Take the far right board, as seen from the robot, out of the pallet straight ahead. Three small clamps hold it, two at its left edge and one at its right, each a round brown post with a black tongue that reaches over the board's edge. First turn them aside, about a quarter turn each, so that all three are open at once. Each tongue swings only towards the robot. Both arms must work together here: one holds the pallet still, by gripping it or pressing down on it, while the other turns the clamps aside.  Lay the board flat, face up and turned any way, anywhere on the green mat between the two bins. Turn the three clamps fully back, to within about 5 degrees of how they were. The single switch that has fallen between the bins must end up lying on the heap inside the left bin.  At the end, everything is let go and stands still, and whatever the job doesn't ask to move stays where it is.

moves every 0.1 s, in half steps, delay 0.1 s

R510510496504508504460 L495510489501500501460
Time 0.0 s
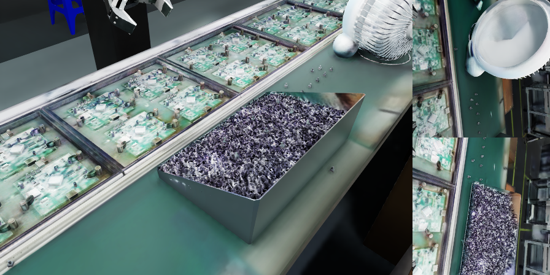C540 R479567414568559456446499416106e379508488 L555566498552557436423500436107e474507593

R521520491507516510460 L489522477504502504460
R546518487511520512460e553564469 L481534463505504506460e547528500
R557522485515524516460e576578458 L482538454507504504460e558534497
R568518485515522516460 L477544453508506506460
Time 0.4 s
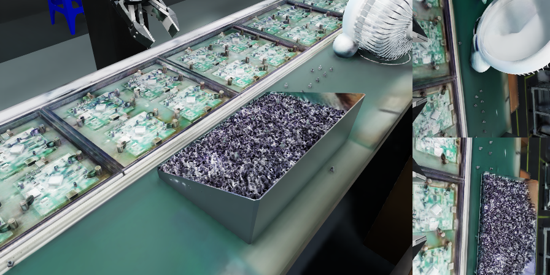C540 R481574413554570453436499424059e387515486 L553571493551560438422501437059e478511592

R574516488518522513468 L477544450508506509460
R578518495522522515483 L480544453508506509462e543540470
R579516497522520515494 L483542453510504507476e546538470
R575516490521514516500 L483548458513506507492
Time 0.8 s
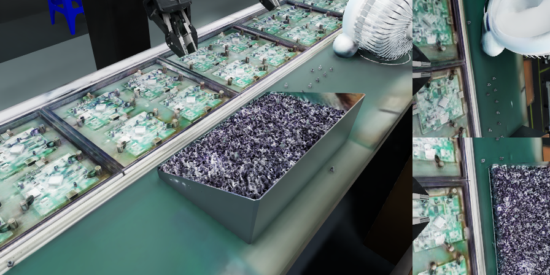C540 R494580415535584458424500435021e409529478 L549581485545568442420500439004e486519587

R571520494522512518500 L483546456510508510500
R548512490514508512500 L491528473505504506500
R550512500514502512500 L495526477507504504500
R559518519522502515500e566502435 L489542480513504507500e540522473
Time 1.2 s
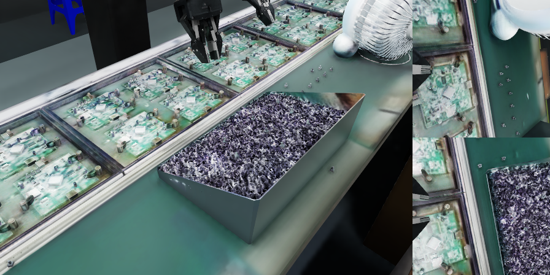C540 R505584415522592469419500441020e425534463 L546589478539574445418500443000e492525580

R559514513517500512500 L492534477510504507500e545520477
R555514512514496512500 L499528487508506506500
R563516529519492512500e565488444 L499526493508504506500
R564514527518490513500 L497526494508504506500
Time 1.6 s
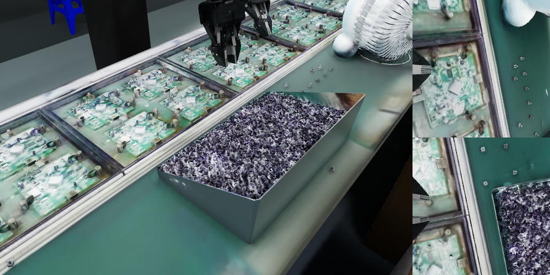C540 R515589421513598483420500440020e438534453 L545596476533580450417500445000e498528575

R559512524512484513500 L497512491
R564512536512480510500 L499502496e520500501
R556508533510480510500 L497500497e520498506
R550506530507478507500
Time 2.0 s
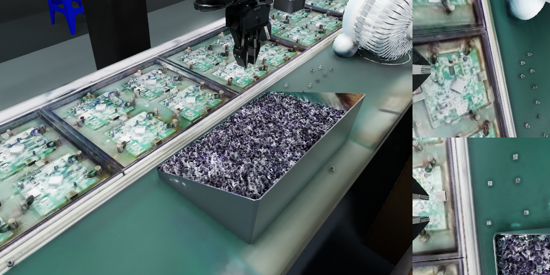C540 R526592428505600495427500431020e451530444 L544598475531582452416500446000e501529573

R544506527504478504500
R536504524501480504500
R526500516500484503500
R521500513501486501500 Le515498505
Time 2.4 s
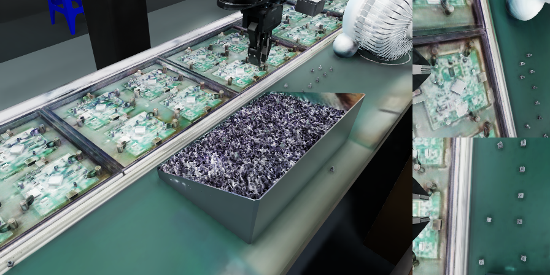C540 R534594434501600499438500422020e460525438 L545598475531582452416500446000e502529574

R519502515501486501500e521478472 Le517498506
R517500512500488500500e518480472
R510500499496488501500
R507502502499492501500
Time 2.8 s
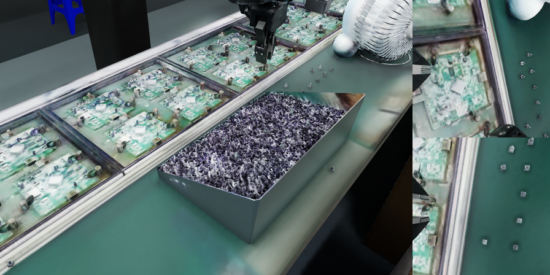C540 R537595437500600501445501416020e464521434 L545598475531582452416500446000e503529574

R510502507500492500500
R512500510500492500500e515482481
R512500510500492500500e516478476
R504500493494494500500 Le514498506
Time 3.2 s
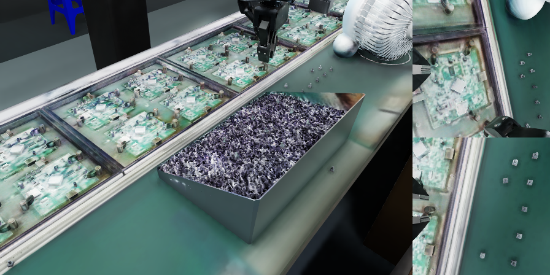C540 R539595440500600502450502414020e467519432 L544598475531582451416500446000e504529574

R500500492 Le513498505
hold
hold
hold
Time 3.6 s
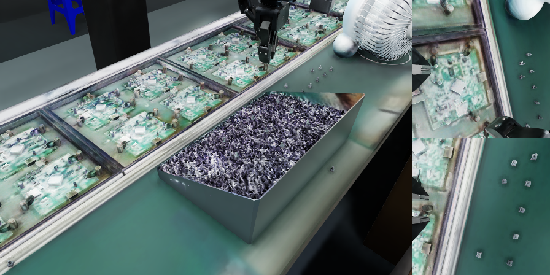C540 R539595439500600500451500413020e467518430 L545598475531582451416500446000e505529575

hold
hold
hold
hold
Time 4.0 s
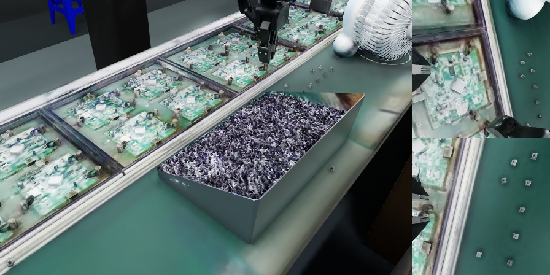C540 R539595439500600500451500413020e468518430 L544598475531582452416500446000e505529575

hold
R500508500 L499508501
R501518501 L497516500
R499522501 L496514501
R500520503e510488490 L497508500
R500512503501498501486e509486486 L497508503
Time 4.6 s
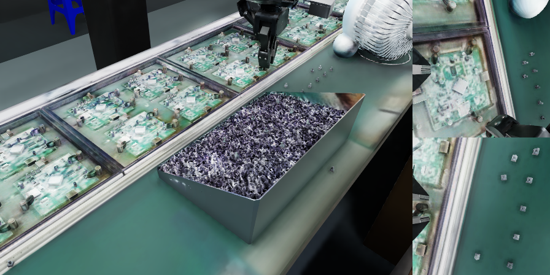C540 R539599439501600500451501413020e468517430 L544600475531582451416500446000e505529575

R496506493497498503486 L496508504
R499502496499516501492 L496508507
R500500500500532500500 L496508507
R499500501501544499500 L496508507
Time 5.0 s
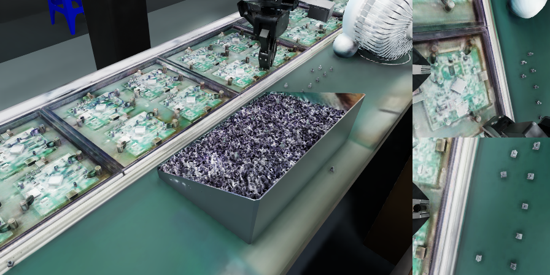C540 R539600439500600500445499416010e467517429 L544600474532581451416500446000e505529575

R499500501501554499500e460526504 L496508507
R497500503503560500504e460524504 L496508507
R497500500500558500500 L496508507e510498505
R497500500500562500500 L496508507e513498505
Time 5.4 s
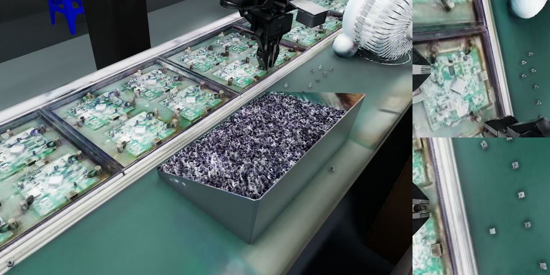C540 R539600439500600500417500445010e460522432 L544600474532581451416500446000e506528575

R497500503500564500500 L496508507
R497500503500568500500 L496508507
R497500503503572500500e486514529 L496508507
R497500503503572500500e495510527 L496508507
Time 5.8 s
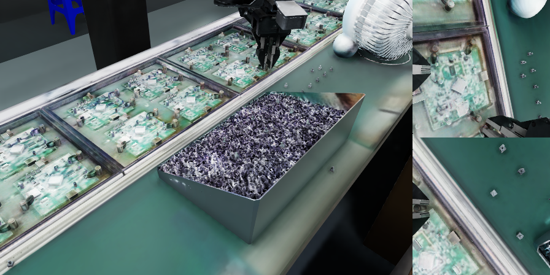C540 R539600439500600499401500484010e455527439 L544600474531581450416500446000e507528575

R497500503500568500500 L496508507
R497500503500560500500 L496508507
R498500504501550501500 L496508507
R500498503501524501514e513490482 L496508507
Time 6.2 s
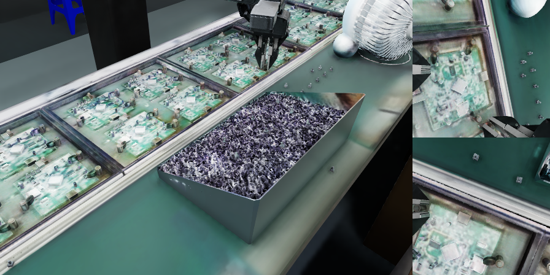C540 R539600439501600500408501539010e455529445 L544600474531581450416500446000e507528575

R501496501500502503510 L496508507
R501492499499498501507 L496508507
R500488500 L497508508
R499488501e501492469 L497508508
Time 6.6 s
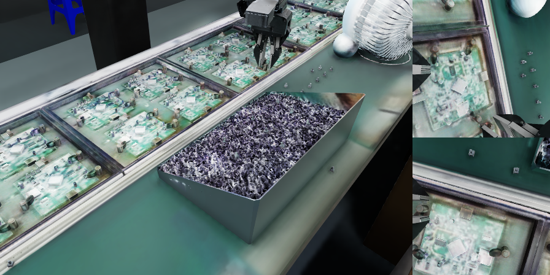C540 R539599439500600500410500544019e457527443 L544600474531581450416500446000e507528575

R499488501e503488462 L496508507
R503484492 L496508507
R503488497 L496508507
R500496500 L496508507
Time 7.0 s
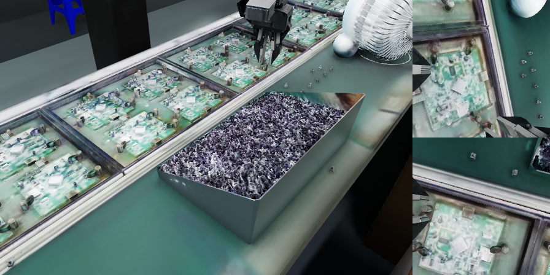C540 R539596439500600500410500544019e458526438 L544600474531581450416500446000e507528575

Re502496487 L497508508
Re502496487 L497508508
L496508507
L496508507
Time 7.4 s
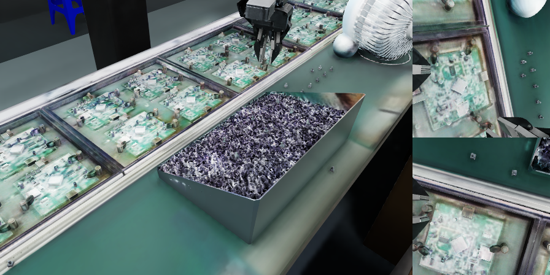C540 R539596439500600500410500544019e458525437 L544600474531581450416500446000e507528575

L496508507
R498500504 L496508507
R498500504 L497508508
L497508508
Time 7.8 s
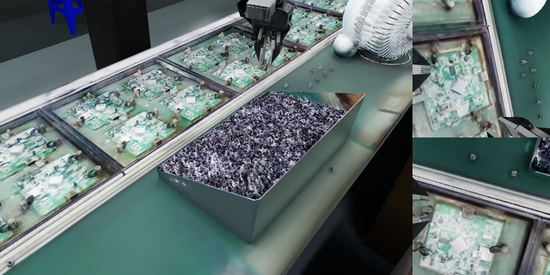C540 R539596439500600500410500544019e458525437 L544600474531581450416500446000e507528575

L496508507
L496508507
L496508507
L497508508
R478498482 L497508508
R457496466 L496508507
R441502454 L496508507
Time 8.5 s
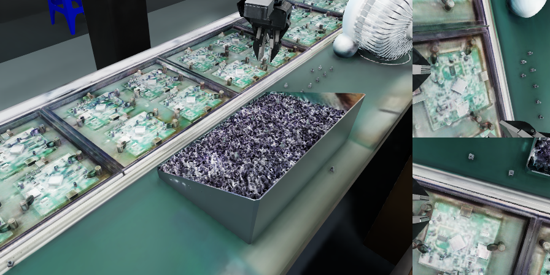C540 R537595437500600500410500544019e455526435 L544600474531581450416500446000e507528575

R439504456e442494447 L496508507
R438506454e444488443 L497508508
R463500464 L497508508
R464502465 L496508507
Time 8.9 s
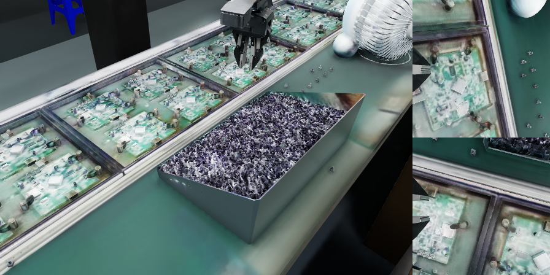C540 R525595429499600501410499544019e444525425 L544600474531581450416500446000e507528575

R457504466 L496508507
R450508462e454484463 L496508507
R464512473e470484468 L497508508
R475512477 L497508508
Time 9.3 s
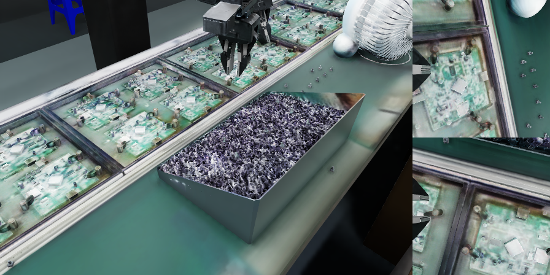C540 R518596423500600501410499544019e437523420 L544600474531581450416500446000e507528575

R488516487 L496508507
R494522497 L496508507
R497518500500500500487 L496508507
R498510504500500500487e506490486 L497508508
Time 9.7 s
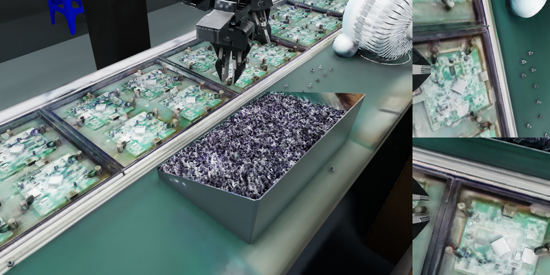C540 R515599420500600500410500544017e435522418 L544600474531581450416500446000e507528575

R498504504500480500492e502480470 L497508508
R500500500499458499500 L496508507
R500500500500444500500 L496508507
R499500499500432500500 L496508507
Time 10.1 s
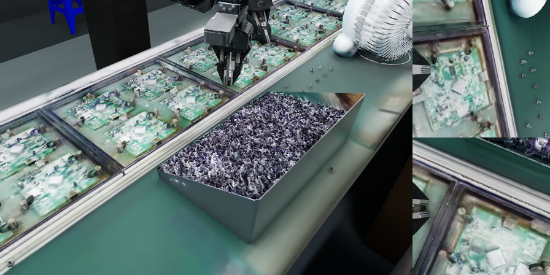C540 R515600420500600500403500525010e435518413 L544600474531581450416500446000e507528575

R499500499500428500504 L496508507
R499500499500430500500 L496508507
R499500499500432500500 L496508507
R499500499499434501500 L496508507
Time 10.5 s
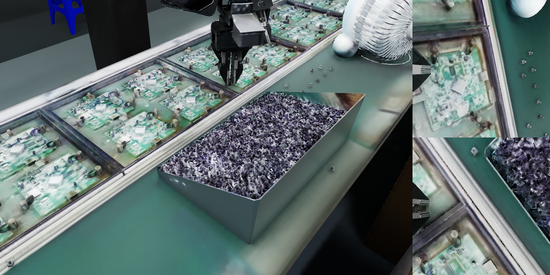C540 R515600420501600500404501474010e437512406 L544600474531581450416500446000e507528575

R499500499499436501500 L496508507
R500500500499438501500 L497508508
R501502499499442501500 L497508508
R501502499499444501500 L498508507
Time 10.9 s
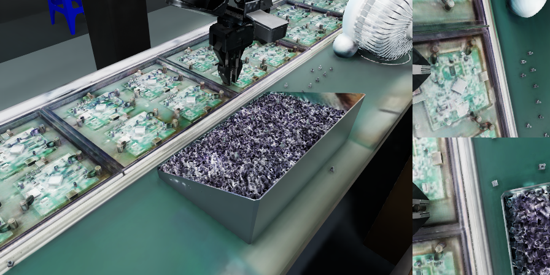C540 R515600420500600500426500433010e443506402 L544600474531581450416500446000e507528575

R501500499500452500500 L498508507
R501500499500462500500 L497508508
R501500499499480501514e513500505 L497508508
R503498500499494501510e503506506 L498508507
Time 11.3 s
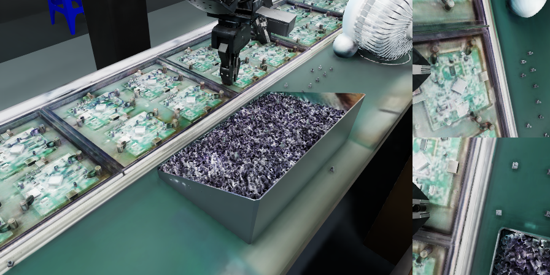C540 R515600420500600500451500413011e449502400 L544600474531581450416500446000e507528575

R503484503500500500507 L498508507
R498472504 L497508508
R501480501 L497508508
R502494496 L497508508
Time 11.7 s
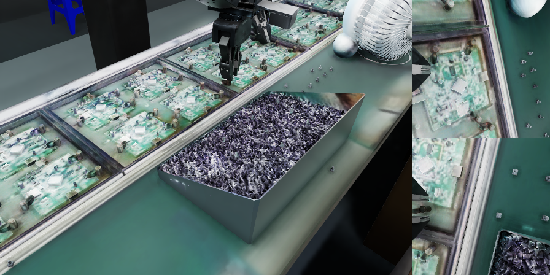C540 R515596420500600500452500412019e449502400 L544600474531581450416500446000e507528575

L498508507
L498508507
L497508508
L497508508
L498508507
L497508508
L497508508
L498508507
L498508507
L497508508
L497508508
R512498524 L498508507
R523496550 L497508508
R530496573 L497508508
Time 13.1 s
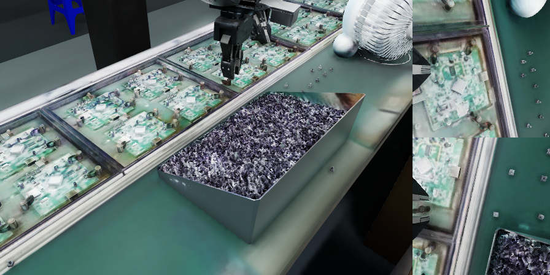C540 R517595422500600499451499413019e450502401 L544600474531581450416500446000e507528575

R530500579 L498508507
R530502579 L498508507
R518502554 L497508508
R517504553 L497508508
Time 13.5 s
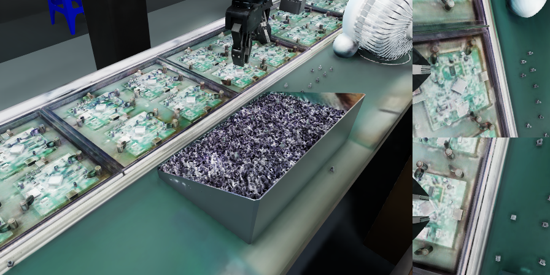C540 R523595435500600499452499413019e455506406 L544600474531581450416500446000e507528575

R521506554 L497508508
R522506567 L498508507
R509504538e511516523 L498508507
R505510526 L497508508
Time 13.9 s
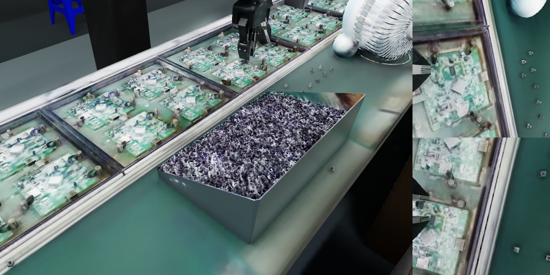C540 R527596444500600499452499412019e460508411 L544600474531581450416500446000e507528575

R508516526 L497508508
R506518524 L498508507
R501520513 L498508507
R497516506501500501487 L497508508
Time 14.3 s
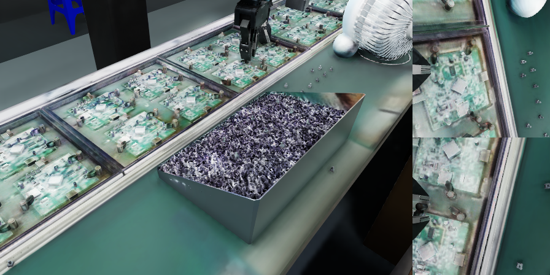C540 R529598447500600500452500412019e461510414 L544600474531581450416500446000e507528575

R497508508501500501487 L497508508
R497504506500516500492 L498508507
R494504503500530500500 L498508507
R494504503501544501500 L497508508
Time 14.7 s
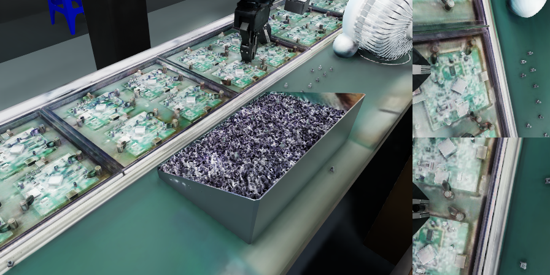C540 R529599448500600500445500417010e460512415 L544600474531581450416500446000e507528575

R494504503501554501500 L497508508
R493504504501558501504 L498508507
R493504504503560500500 L498508507
R493504504501564499500 L497508508
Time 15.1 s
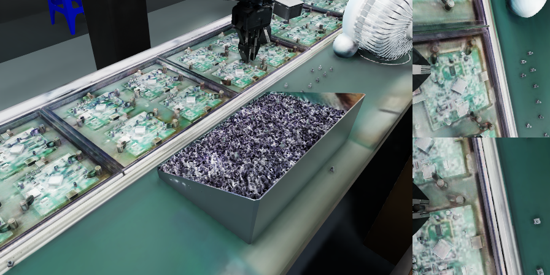C540 R529599447500600500417500444010e454517418 L544600474531581450416500446000e507528575

R494504505500566500500 L497508508
R494504505501568501500e485524534 L498508507
R496504504501570501500e492522535 L497508508
R497504506501570501500 L497508508
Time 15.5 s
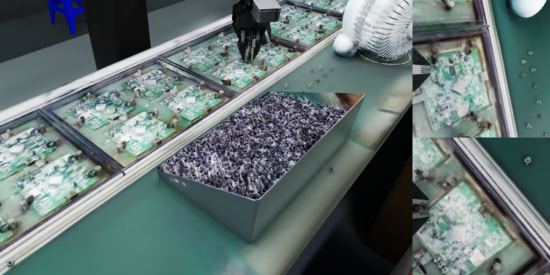C540 R528599447500600500400500491010e449523425 L544600474531581450416500446000e507528575

R497504506501570499500 L498508507
R497504506501560499500 L498508507
R500504506501550501500 L497508508
R500502506501526501514e518496502 L497508508
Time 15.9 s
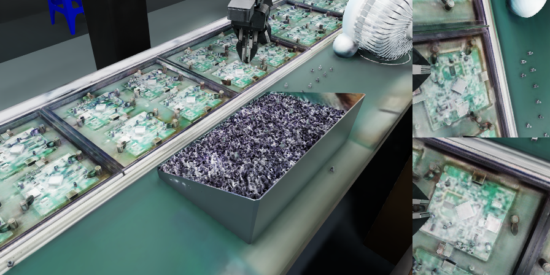C540 R528599447500600500407500537010e449527433 L544600474531581450416500446000e507528575

R501500504500506500510e516488479 L498508507
R500480500499498501507 L497508508
R503466500 L497508508
R503476500 L498508507
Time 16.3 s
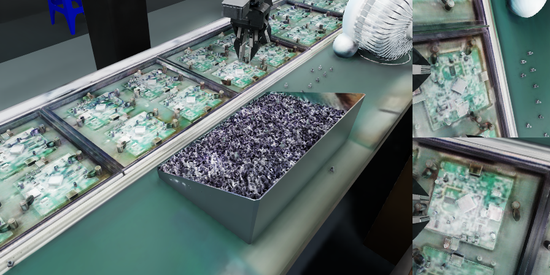C540 R528598448499600500410499544019e451526432 L544600474531581450416500446000e507528575

R501492501e503492486 L497508508
Re503494489 L497508508
L498508507
L497508508
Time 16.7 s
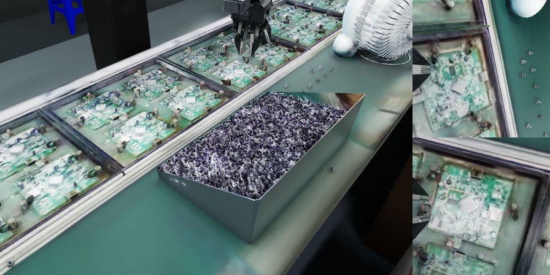C540 R528596448499600500410500544019e452525430 L544600474531581450416500446000e507528575

L497508508
L498508507
L497508508
L497508508
L498508507
L498508507
L497508508
L497508508
R492498480493490501510 L497508508
R486494461486480505510 L497508508
R483494447480476508506 L498508507
R486494447477474508500e514466448 L498508507
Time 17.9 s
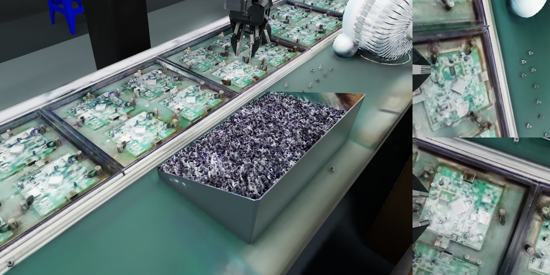C540 R526595443497600494407500535028e452523426 L544600474531581450416500446000e507528575

R486498456476472506500e520464451 L497508508
R493498455473470503500 L497508508
R495504466474472502500 L497508508
R492510474476472504500 L498508507
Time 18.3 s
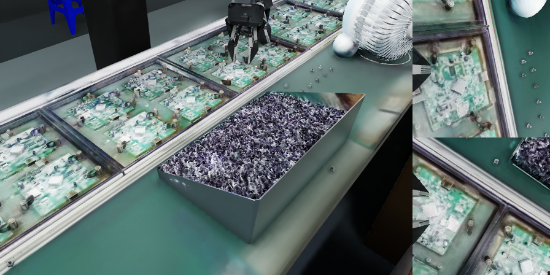C540 R523595435497597476401501516029e454518418 L544600474531581450416500446000e507528575

R492516483476472504500e520482489 L498508507
R495518486474472502500e524484494 L497508508
R503516492484482501500 L497508508
R504516499497494500500 L498508507
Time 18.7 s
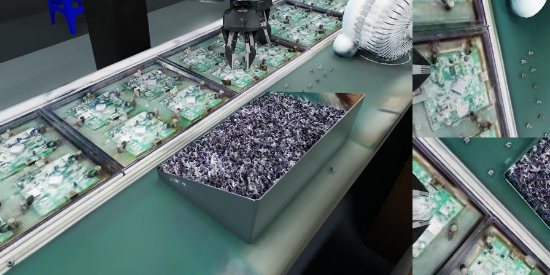C540 R522598432501592460400500497029e457515417 L544600474531581450416500446000e507528575

R503510500500500500492 L498508507
R500506506500500500492 L497508508
R500504506500500500473e513492499 L497508508
R498502504500500500477e513492499 L498508507
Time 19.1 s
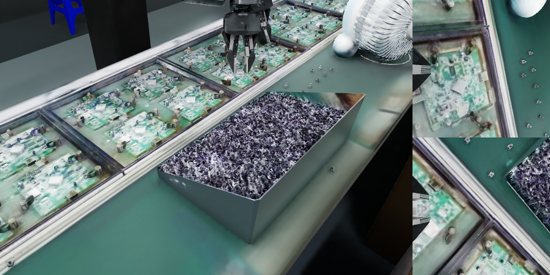C540 R522600431501591460400500497020e457515417 L544600474531581450416500446000e507528575

R503500503500498500482 L497508508
R503500503500500500482 L497508508
R499502501500500500482 L498508507
R499492501 L498508507
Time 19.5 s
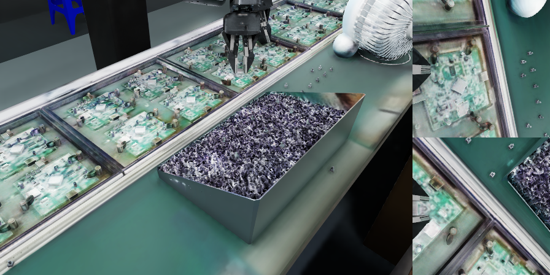C540 R522600431501591459400500496018e459514417 L544600474531581450416500446000e507528575

R500484500 L497508508
R500464497 L497508508
R500448497 L498508507
R504464496e516472479 L498508507
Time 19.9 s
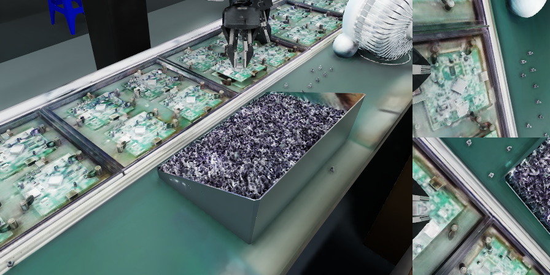C540 R522595432501592460400499496018e459513415 L544600474531581450416500446000e507528575

R504486493e514482489 L497508508
R504494496 L497508508
R504498499 L498508507
L497508508
